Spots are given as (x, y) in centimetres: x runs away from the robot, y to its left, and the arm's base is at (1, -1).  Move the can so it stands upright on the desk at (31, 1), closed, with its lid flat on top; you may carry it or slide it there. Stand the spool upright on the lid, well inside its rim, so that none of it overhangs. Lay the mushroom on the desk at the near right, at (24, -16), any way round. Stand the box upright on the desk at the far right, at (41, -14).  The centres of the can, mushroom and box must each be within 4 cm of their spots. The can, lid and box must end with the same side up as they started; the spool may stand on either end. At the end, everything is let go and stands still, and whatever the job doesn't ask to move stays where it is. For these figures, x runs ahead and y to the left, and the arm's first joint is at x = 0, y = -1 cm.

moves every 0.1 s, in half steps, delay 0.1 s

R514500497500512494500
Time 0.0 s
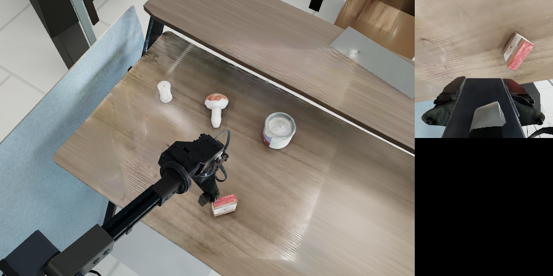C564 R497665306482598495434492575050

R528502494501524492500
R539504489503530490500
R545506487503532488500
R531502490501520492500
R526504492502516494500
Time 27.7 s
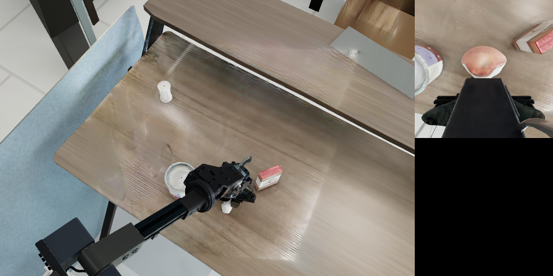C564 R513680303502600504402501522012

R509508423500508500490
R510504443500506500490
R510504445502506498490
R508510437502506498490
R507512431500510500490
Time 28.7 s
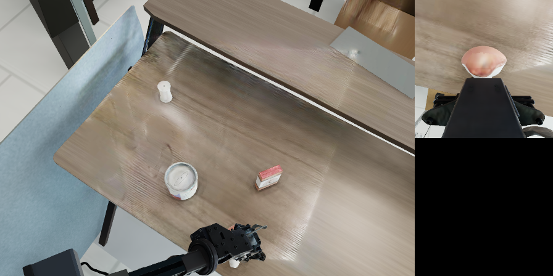C564 R517683279503600504404502529012

R501514482500504502490
R499512488
R498514494
R498518498
R498522498
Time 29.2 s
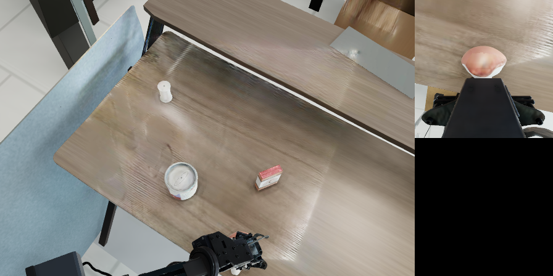C564 R518684275504600504405503531012

R494524498
R494518496500502502528
R494512498500502502528
R496510498500500502520
R496510496
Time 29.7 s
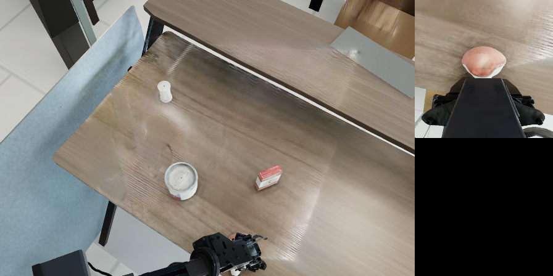C564 R518686275505600504405503531037

R496508498
R496508498
R498506498
R498504498
hold
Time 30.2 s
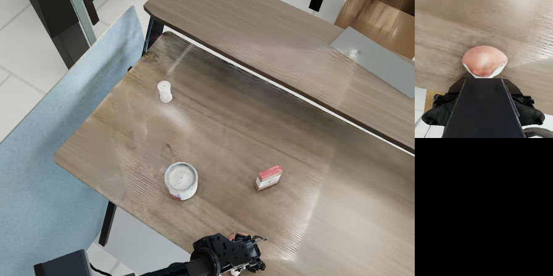C564 R518687275504600504405503531038

hold
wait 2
R502478502500500500511
R504458502500500500511
R502442502500500500506
R507428508
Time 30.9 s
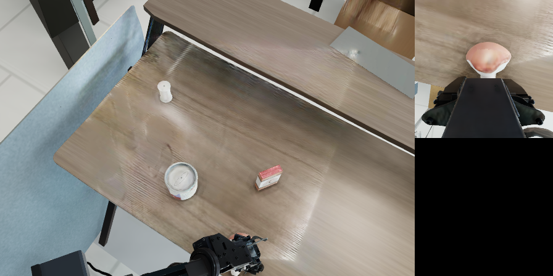C564 R516686275500600503405500531048

R494426536504498496500
R478428566506496496500
R471446580506494496500
R469464578504494496500
R467474576
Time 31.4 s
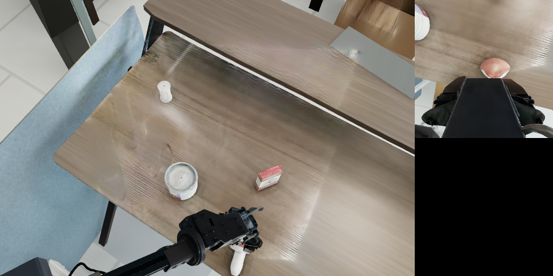C564 R514671285502600505405501530048

R477482550502494498500
R477488552502492498500
R474490562
R467488572
R473494550500494500500
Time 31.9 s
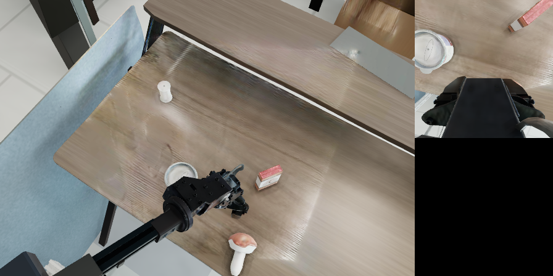C564 R508667299504600508404501529048

R475498548500494500500
R474498560
R469498572502496500500
R473500548500492500500
R475500548
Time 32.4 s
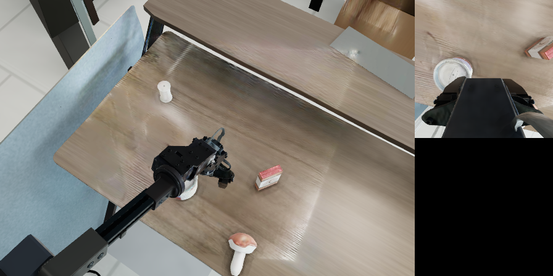C564 R502667313503599510404501526048

R472500560
R467502570500496498500
R473502546500494500500
R473504548
R472502558500498498500
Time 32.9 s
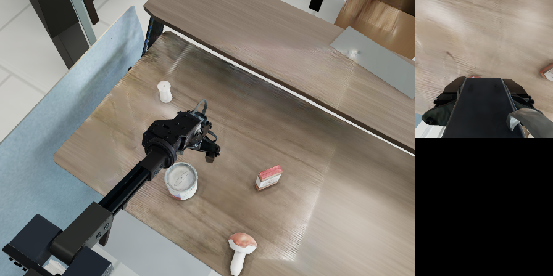C564 R497668325503599511403500525048

R469504568
R471504546498494500500
R473506546
R470504558500498500500
R467504570
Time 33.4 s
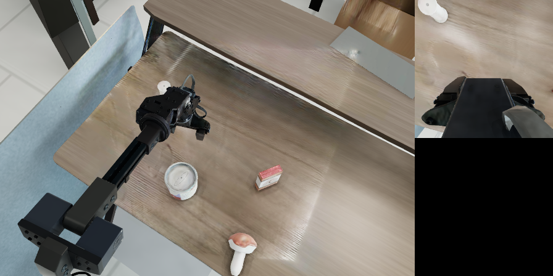C564 R492668339502599513403499525048

R473506544
R471508544500494498500
R470504556
R469506568
R473508544
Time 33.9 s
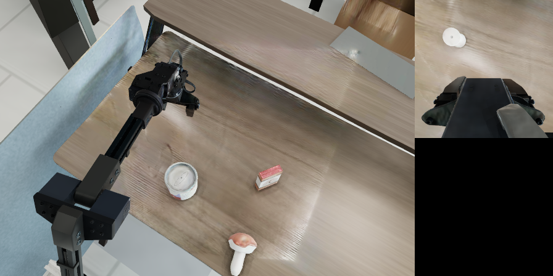C564 R486669351502599515403498523048

R474510538500496498500
R477506544
R479504544
R478508536
R482506529500498498500
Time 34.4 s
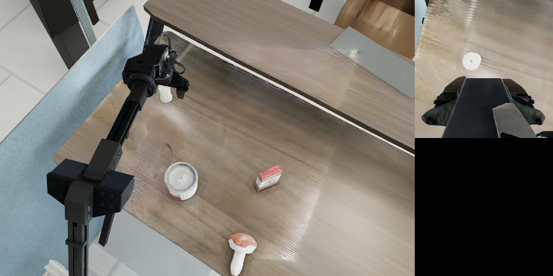C564 R480670364501599516402497522048

R489504517
R491502515
R491502515
R491504515
R489506511500498498500
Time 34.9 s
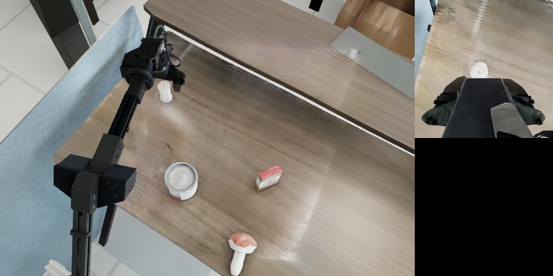C564 R478672369501599517402497521048

R489504513
R491500515
R493500511
R494500502
R496498500
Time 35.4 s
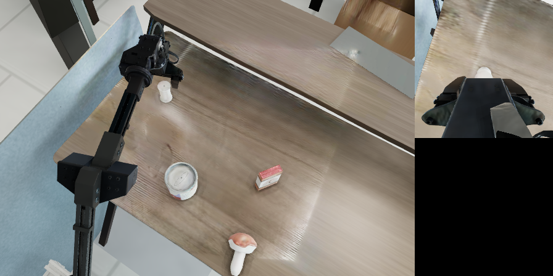C564 R477673371501598517402497519048

R496496500
R498496500
R496496500
hold
hold
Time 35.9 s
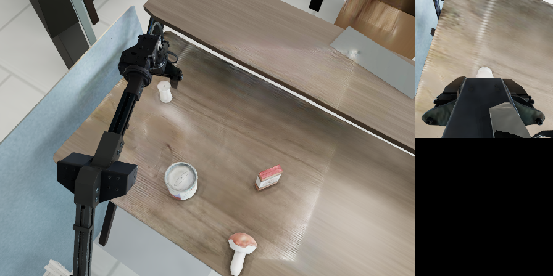C564 R477673371501599517402497520048

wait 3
R504514500
R508528499
R506542498
R506548500
R506542500
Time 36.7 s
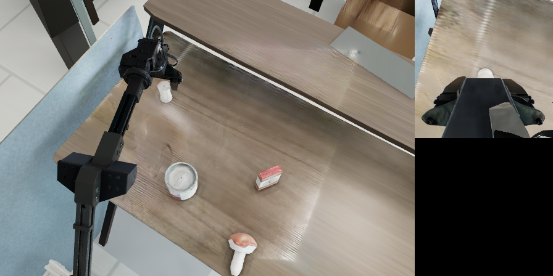C564 R477676372501598517402498520048

R504534500
R504520500498500500469
R502508500500500500469
R504504498500500500481
R502502500500498500489
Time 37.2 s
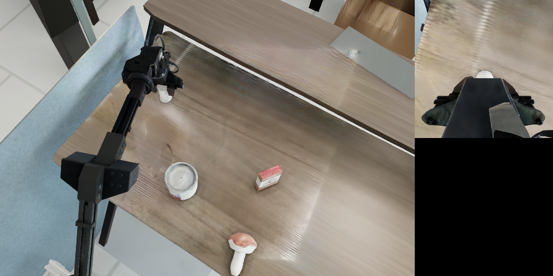C564 R477682372501599516402498520029

R502500500502498500489
R502502500500500500489
R502484500
R500468496
R502450494
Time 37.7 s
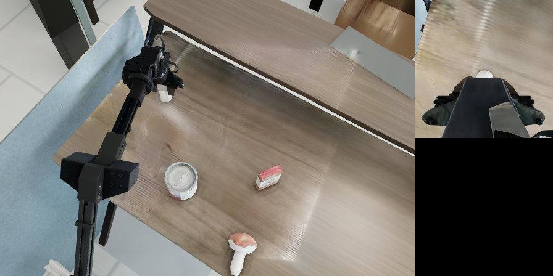C564 R477682372501599516402498520029

R500438496
R500450502
R500472502
R500490500
R502492500
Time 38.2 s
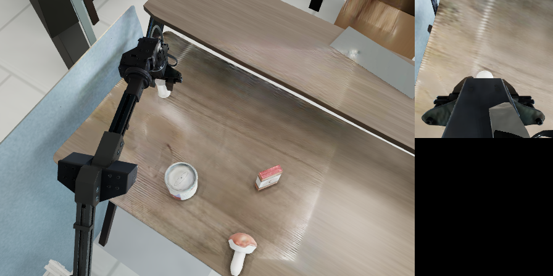C564 R476675371501599515402498520029

R502490500
R500490500
R500490500
R500494500
hold
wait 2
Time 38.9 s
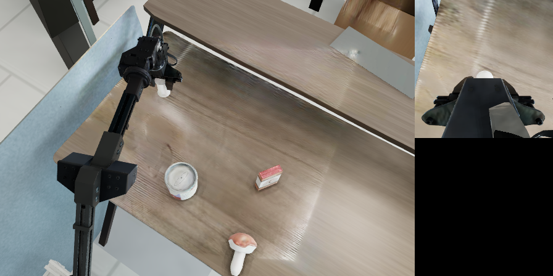C564 R476674371501599515402498520029

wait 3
R505494478
R509488455500504500490
R514478439
R522474434
R523472428502506500490
R517482455
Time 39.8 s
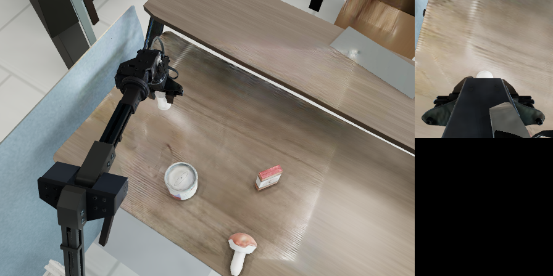C564 R478671358501599514403498523029

R515484455
R514486441
R517482429502502500490
R517484453
R517486451502504500490
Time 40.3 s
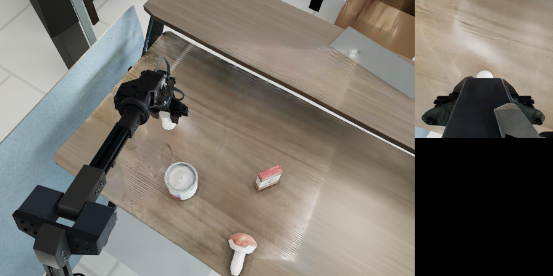C564 R481667346502599514403498524029

R516490439
R517486429502504502490
R515486453
R517490451
R516498441502502500490
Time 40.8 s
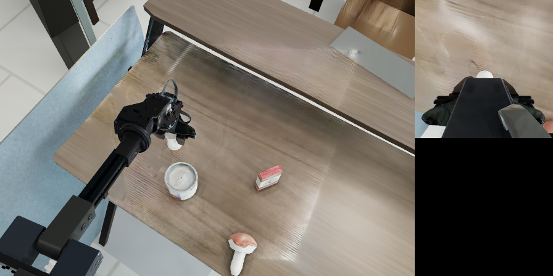C564 R486664331503599514403499525029

R516498437
R515494451502506500490
R510506463
R508514471
R504516476502504502490
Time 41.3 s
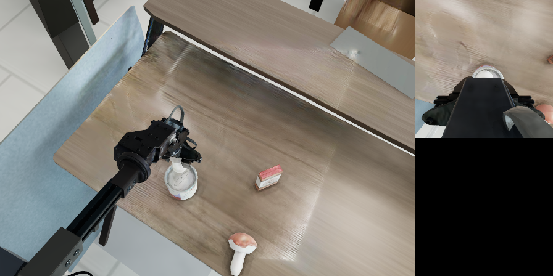C564 R489664319504599514404500527029

R505514482
R503514486
R499514492
R498516498
R498518500
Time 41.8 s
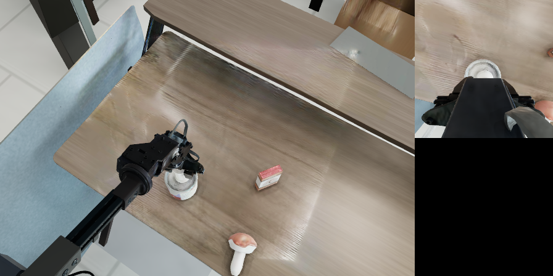C564 R490666315505599514404500528029

R498518500
R498516498
R498510500
R498508498
R498508500
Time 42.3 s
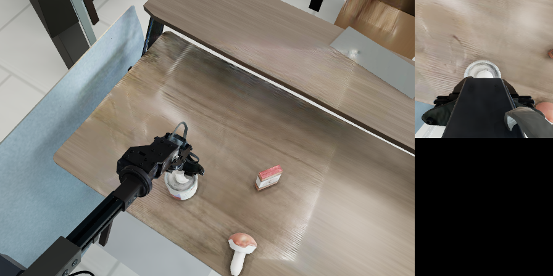C564 R490667315505599516404501528029

R498508500
R498508500
R498506500
R500506498
R500504498
hold
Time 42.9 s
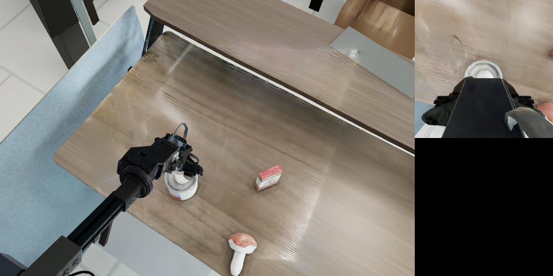C564 R490668315504599516404500529029

hold
hold
R500502500500500500522
R500500500500500500522
R500500500500500500515
hold
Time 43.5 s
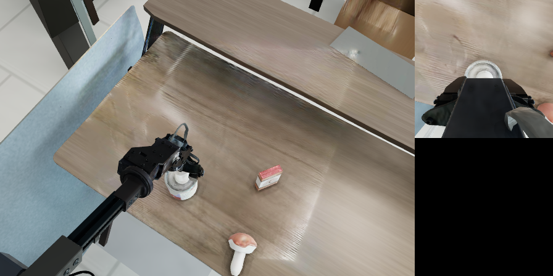C564 R490668315504599516404500529048

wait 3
R498486498
R500470498
R500444498
R500424498
R502424500
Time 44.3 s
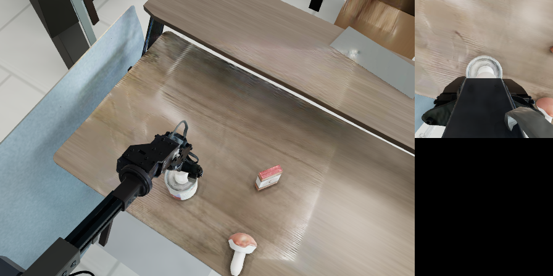C564 R489664314502599513404499528048

R502438500
R502462500
R502482500
R500490498
R500490498
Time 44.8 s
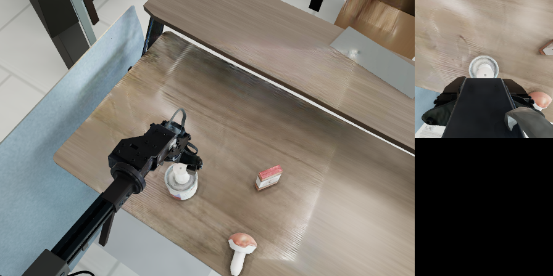C564 R489655314503599515404499528048

R500490498
R500490500
R502494500
R500496500
hold
hold
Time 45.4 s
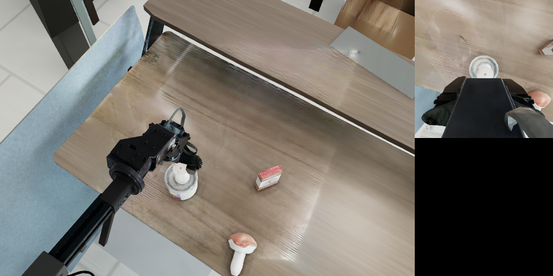C564 R489654314503599515404499528048

hold
hold
hold
hold
hold
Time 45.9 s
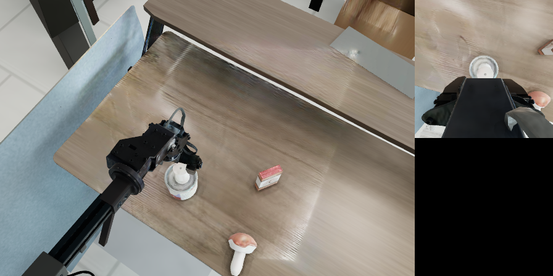C564 R489654314503599515404499528048

hold
hold
hold
hold
hold
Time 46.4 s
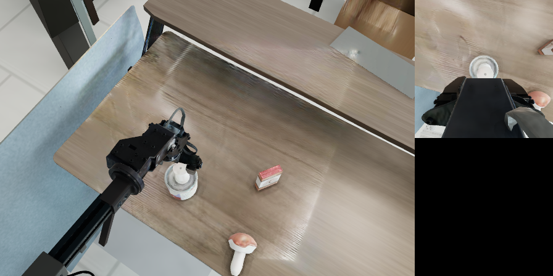C564 R489654314503599515404499528048

done
